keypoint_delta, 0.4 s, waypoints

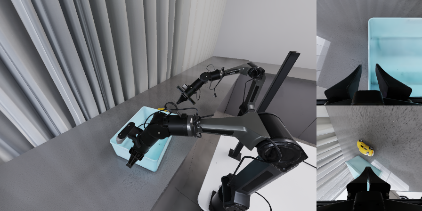R 133 423 673, -70 70 -17, 71 64 -29, 0. L -92 427 297, -44 88 18, 38 0 93, 36. Camera 533, 0 55 83, 100 0 0

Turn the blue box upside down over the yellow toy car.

R500500500 L511464481501494513517509520
